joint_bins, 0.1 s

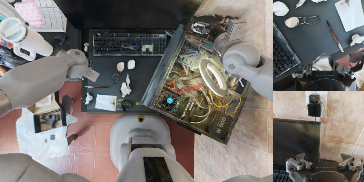R joints -121 -45 67 106 128 -3 29, 657 -221 312, 80 12 -59, 16 -99 1, 102. L joints 121 53 -45 -105 -29 11 38, 445 315 114, 10 9 -99, -87 49 -4, 52. Camera 295 74 971, 5 -2 -100, 2 -100 2

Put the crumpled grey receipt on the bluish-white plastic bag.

128 128 128 128 128 128 128 255 124 123 132 122 125 135 128 30
